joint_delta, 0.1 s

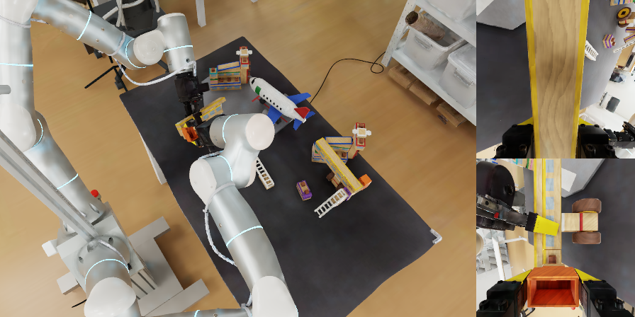R joints -17 -62 52 112 -52 41 66, 450 77 190, -25 70 -67, 0 -69 -73, 52. L joints -11 -30 20 113 -13 36 1, 498 137 138, -24 -71 -67, 25 -71 66, 31. Camera 181 -611 1260, 28 41 -87, 83 -56 0

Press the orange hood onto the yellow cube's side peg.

R502501500500499500501459 L500500499501499503500469
